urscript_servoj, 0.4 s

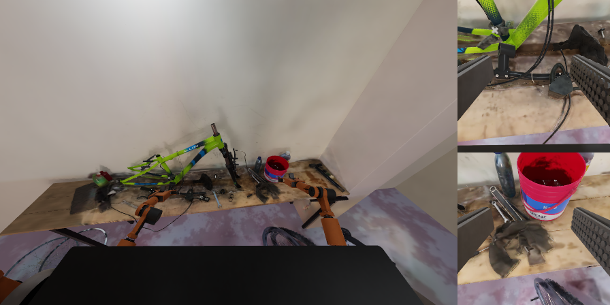R joints 113 -76 -86 -78 17 53 -9, 626 -408 302, 75 -1 -66, -1 -100 1, 72. L joints -81 -89 103 -103 17 46 -20, 562 408 256, 75 3 -65, 2 -100 -3, 73. Torso joints 450. Base. Camera 53 0 1054, 75 -1 -66, 0 -100 1
servoj([1.9665, -1.3327, -1.4936, -1.3543, 0.3000, 0.9232, -0.1496]) # right
rq_move(2) # right
servoj([-1.4062, -1.5480, 1.7971, -1.7905, 0.2983, 0.8071, -0.3430]) # left
rq_move(0) # left
set_torso([0.450])
set_base([0.000, 0.000, 0.0000])

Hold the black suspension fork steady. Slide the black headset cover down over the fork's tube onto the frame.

set_base([0.019, -0.002, 0.0000])
